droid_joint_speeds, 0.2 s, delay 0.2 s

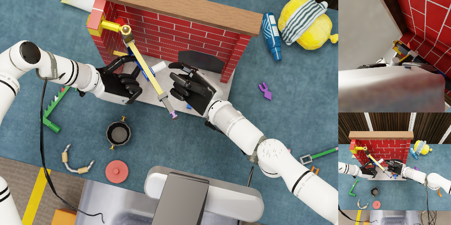R joints 62 -68 38 -95 6 5 49, 471 38 344, 21 82 54, 65 29 -70, 29, tips -13 75 129, -11 126 134, -17 90 80, -35 89 75, -54 94 72. L joints -78 -55 0 -59 -13 -62 -116, 493 125 286, 90 -41 -14, -30 -36 -88, 14, tips 20 77 127, 23 116 133, 24 86 78, 40 87 71, 58 93 65. Camera 195 -17 1360, 17 4 -98, 21 -98 0

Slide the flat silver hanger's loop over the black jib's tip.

[-0.14, 0.01, -0.13, -0.13, 0.11, -0.03, 0.13, 0.65, 0.000, 0.000, 0.000, 0.000, 0.000, 0.000, 0.000, 0.000, 0.000, 0.000, 0.000, 0.000, 0.000, 0.000, 0.000, 0.00, 0.00, 0.00, 0.00, 0.00, 0.00, 0.00, 1.00, 0.000, 0.000, 0.000, 0.000, 0.000, 0.000, 0.000, 0.000, 0.000, 0.000, 0.000, 0.000, 0.000, 0.000, 0.000]
